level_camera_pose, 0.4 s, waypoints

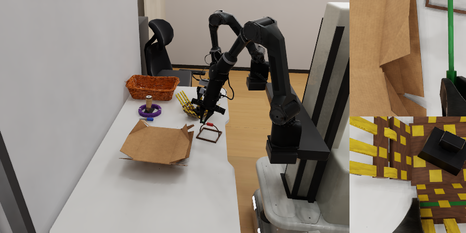R 166 720 1425, -32 85 -43, -81 0 59, 72. L 122 619 1062, -25 97 -1, 94 23 -26, 8. Camera 758, 0 49 87, 100 0 0
R541680606468585457419500559072 L530655515475597499594523474008

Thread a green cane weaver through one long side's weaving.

R542680606469585457419500559031 L535650545497600509591506460000
